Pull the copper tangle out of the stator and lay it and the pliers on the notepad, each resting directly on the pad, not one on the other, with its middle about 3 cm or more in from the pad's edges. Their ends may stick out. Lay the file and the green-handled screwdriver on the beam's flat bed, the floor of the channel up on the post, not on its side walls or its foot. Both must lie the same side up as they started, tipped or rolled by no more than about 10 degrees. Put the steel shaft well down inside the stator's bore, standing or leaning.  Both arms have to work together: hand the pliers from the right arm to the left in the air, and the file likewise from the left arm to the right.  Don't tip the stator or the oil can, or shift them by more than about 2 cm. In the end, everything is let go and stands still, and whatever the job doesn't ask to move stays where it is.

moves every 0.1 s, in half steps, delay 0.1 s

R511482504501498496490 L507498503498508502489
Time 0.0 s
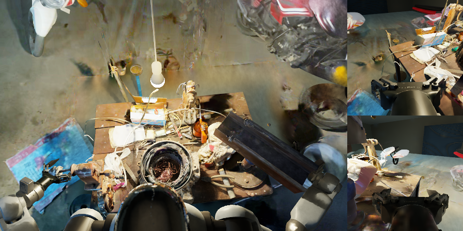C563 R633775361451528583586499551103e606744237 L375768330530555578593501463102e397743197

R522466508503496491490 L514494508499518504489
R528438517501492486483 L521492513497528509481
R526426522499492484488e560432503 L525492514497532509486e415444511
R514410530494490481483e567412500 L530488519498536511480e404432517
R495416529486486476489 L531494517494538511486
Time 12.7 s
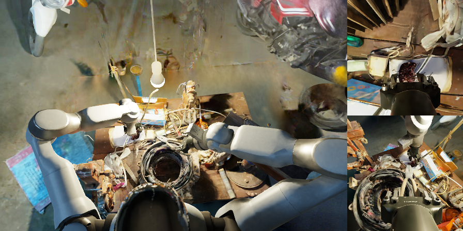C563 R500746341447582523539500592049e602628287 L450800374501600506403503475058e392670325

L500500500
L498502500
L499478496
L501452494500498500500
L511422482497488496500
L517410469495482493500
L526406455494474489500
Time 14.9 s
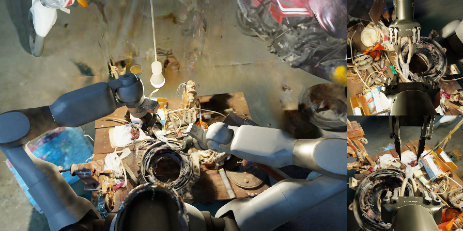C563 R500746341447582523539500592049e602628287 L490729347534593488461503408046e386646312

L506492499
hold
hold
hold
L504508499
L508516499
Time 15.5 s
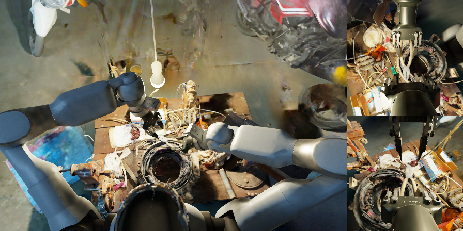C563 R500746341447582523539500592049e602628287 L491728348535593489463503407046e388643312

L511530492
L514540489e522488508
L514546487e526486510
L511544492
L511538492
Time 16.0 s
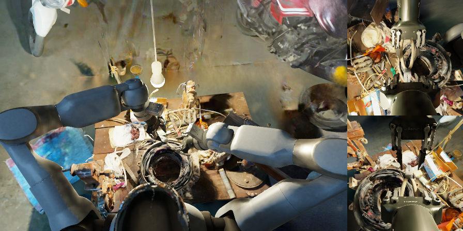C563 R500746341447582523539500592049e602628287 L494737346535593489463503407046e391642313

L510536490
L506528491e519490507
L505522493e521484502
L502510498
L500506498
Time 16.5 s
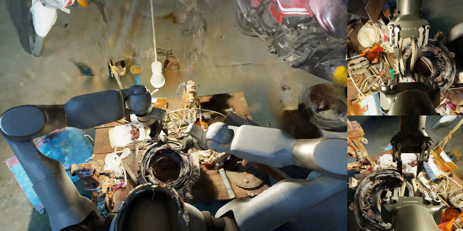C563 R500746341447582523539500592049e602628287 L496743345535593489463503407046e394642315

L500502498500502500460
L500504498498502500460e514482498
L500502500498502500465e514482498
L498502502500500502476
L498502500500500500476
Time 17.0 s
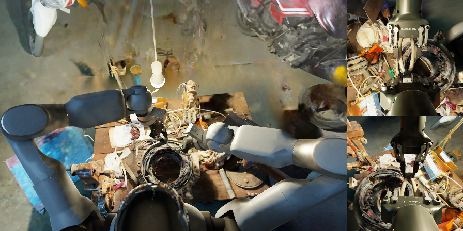C563 R500746341447582523540500592049e602628287 L496743345535593488462502408025e396640315

L498502500500500500476
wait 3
R500502500500500500521
R500500500500500500521
R502500500500500500519
R504502499500500500506 L506496499
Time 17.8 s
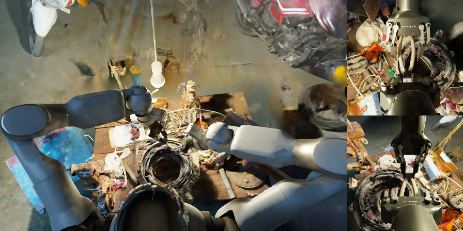C563 R500745341447582523539500592068e602628287 L495744345534593488462502407025e396640315

R502504500 L506496499
L504496499
hold
R515484493502496498500
R528466487504492497500
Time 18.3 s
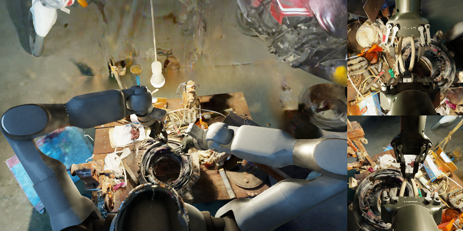C563 R501745340447582522538500593069e604629283 L496743345535593488462502408025e396640315

R547462477509484496500
R561470469513476494500
R569484463515472491500 L487500506e503484491
R567494466517470491500 L475500511e496484487
R563502464517468493500 L457500520
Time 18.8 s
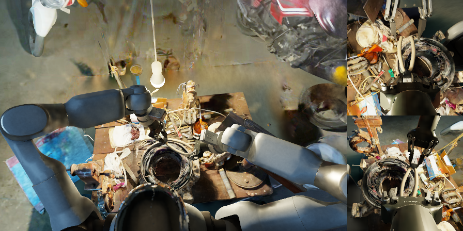C563 R516739332449583520515486598069e612631264 L494743346535593488462502408025e394639313

R561506465517468493500 L447500524500502498490
R559510465515470493500 L433502532499504496490
R559514465515468493500 L423504536497504496490
R559518467515468491500 L417508537497506496490
R557520469515468491500 L418512539497508494490
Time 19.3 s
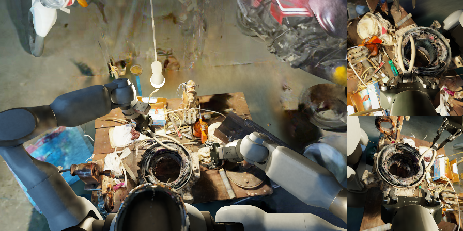C563 R531742323449585516483472594069e617636247 L477743353537592485457502410025e387641310

R556524470515468491500e499508451 L417518537497508494490
R558528471515470491500e498506454 L418522539497508496490
R554528474517470491491 L420528539498510498490
R552530474516470489491 L420534539500510500490
R550532473514470489483 L421540537500510502490
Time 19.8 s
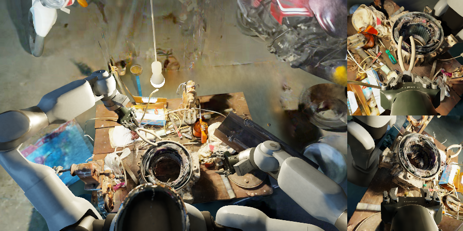C563 R545749316453587514453461579062e616637237 L457749361538590480448502414025e381648309

R546534473514468489487 L423544534501510504490
R547538477516470489492 L427548534503510504490
R543538478516470489500 L427552534503510504490
R540538476514470489500 L428556531503508506490
R537538477516470489500 L430560531503508506490
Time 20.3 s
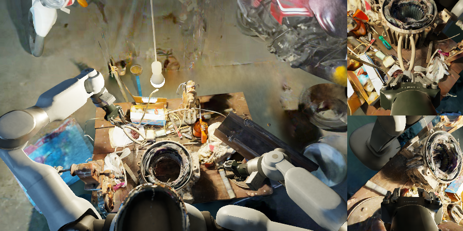C563 R557759310459590514428458555050e616638231 L439761369532592478440502420025e381655312

R535540478516470489500 L440562527503510506490e514522522
R530540476514470489500 L439568525503508506490e516524523
R528538477514470489500 L447570522503508506490
R528538477514468487500 L453574519503506506490
R526538475514468487500e493486507 L470570512
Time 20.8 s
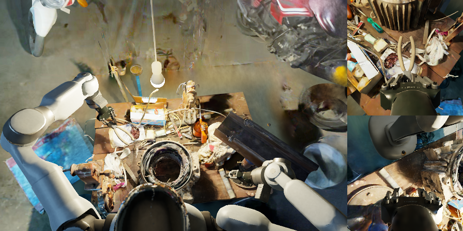C563 R566769305466592517411463525050e616641227 L426778375527594479434502425025e383662317

R524538477514468489500e493478516 L479564508500502502490
R527538471512470486500 L486554502e497544509
R528536473512470486500 L492548501e495542505
R522532474512470488500 L498538500
R522530474510470486500e495484517 L496534501
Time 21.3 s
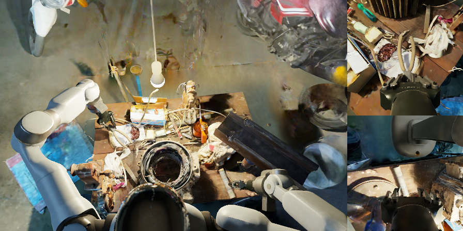C563 R573778300472594520404473492050e615639229 L423791376526594479434502425025e384671320

R520526474508472486500e495484519 L500528500
R516522475508474488500 L500524498
R513518479506480491500 L500520498
R509516482504484491500 L498518498e496520499
R508512486505488493500 L500516498e496520499
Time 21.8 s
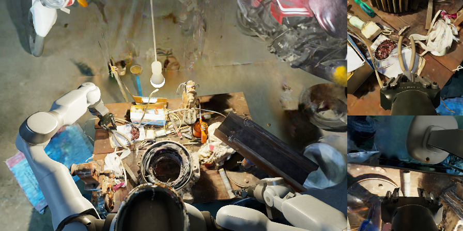C563 R577783295478595522406485470050e615636231 L423796377526594479433502426025e385674321

R504508489503490495500 L500514498
R503504493 L498508498
L498504500
hold
hold
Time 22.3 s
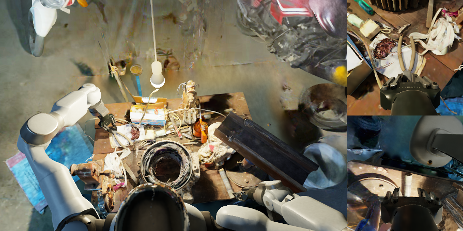C563 R578784293479595522407487466050e615636232 L422797377526594479434502425025e384677321

L501502496
L501502496
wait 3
L500502498500502500515
L500502500500502500515
L500502500500500502513
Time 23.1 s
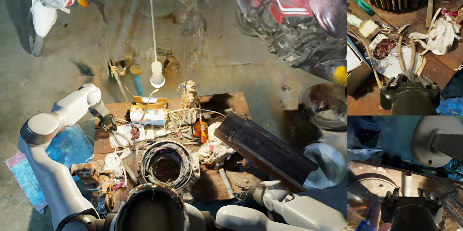C563 R578784293479595522407487465050e615636232 L423798377526594479433502426035e384677321

L500502500500500502505
hold
hold
hold
R498508502 L493476505
R497516505 L490454510
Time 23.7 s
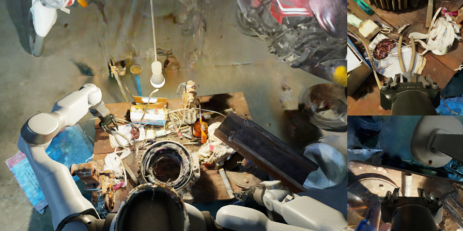C563 R578785294479595522407488465050e616638233 L422797376525594479433501426039e383675320

R491528508 L497432492500502500500
R492538510 L505424471500504500500
R488546510 L526442432500508502500
R488548510500502500500 L541468403498510502500
R487546508 L556488380496512501500e457478455
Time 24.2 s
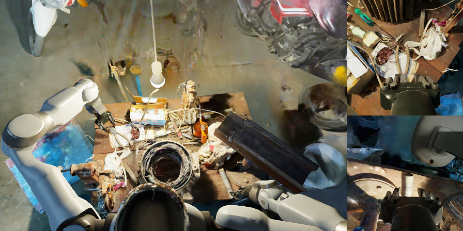C563 R576794296480595523407488466050e622647237 L425782367523595479430501429039e377666313

R489542508 L556494382496512503500e462486458
R491536508 L559496388498512502500
R493532507 L558496392498512500500
R495522505 L547498402498510500500
R496516503 L539502412498510502500
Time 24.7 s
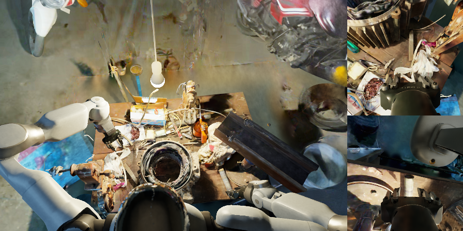C563 R573802298479595523407488466050e627656241 L437781341518595476424498435039e371662305

R500510500 L534500429498508502500
R500506500 L528500440498506500500
R500502500500500500460 L519502458500504500500
R500502500500500500460 L512502467500504502500
R500502500500500500461 L507500482
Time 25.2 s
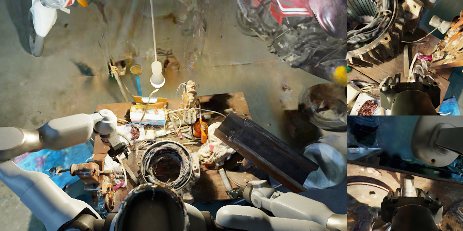C563 R573803298479595523407488466029e627658242 L443782328516596475421497438039e370661304

R500502502500500500472 L503500493
R500502502500500500472
R500502502500500500472
R498484502498502500490
R498466502
R496440511497512505490
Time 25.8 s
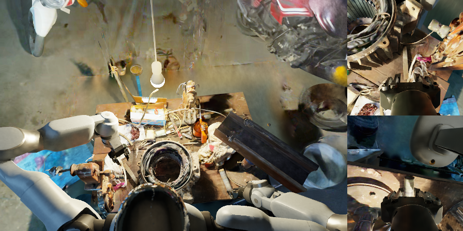C563 R573801297480596521406487468029e626656240 L443782327515596475421497439039e370661304

R493424518495522507490
R492422524493528507490
R488426524492532510490
R489432526492532510490
R489438526491532508490e479466485
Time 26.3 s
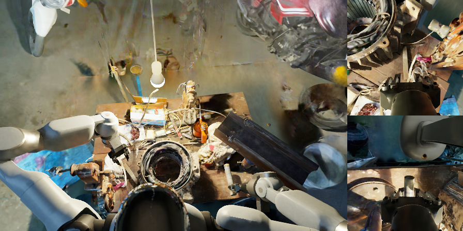C563 R571784300477596517403477496029e621646233 L443782327515596475421497439039e370661304

R486442525491532508490e481466495
R485444519489532508490
R485446517487532508490
R485446521490532510490
R484444521490532510490e476462504
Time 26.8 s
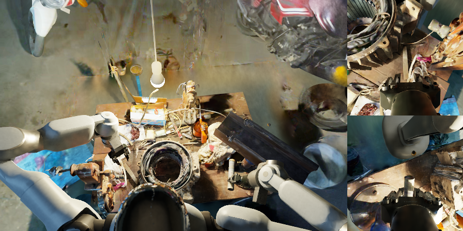C563 R566770304473595514409470529029e616639231 L443782327515596475421497439039e370661304

R485444519487532508490e474454511
R483446517485530507490
R480446516485532509490
R478444514483530509490
R480444512481528509490
